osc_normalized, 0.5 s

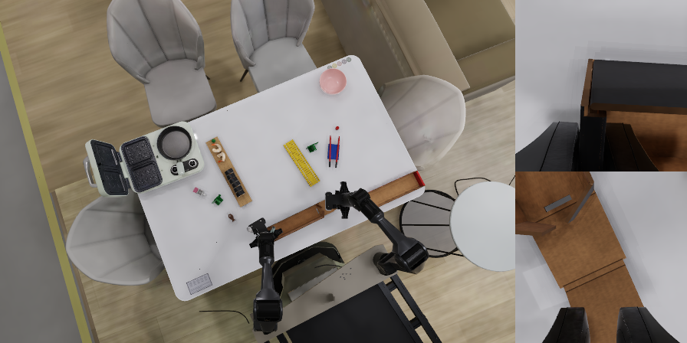R 322 -201 105, 7 15 -99, 92 -39 1, 13. L 309 150 40, 0 -1 -100, 2 -100 1, 8. Camera 401 135 1497, 13 -5 -99, -42 -91 -1

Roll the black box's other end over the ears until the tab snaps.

[0.003, -0.170, -0.016, -0.018, 0.067, -0.538, 0.84, 0.000, 0.000, 0.000, 0.000, 0.000, 0.000, 1.00]
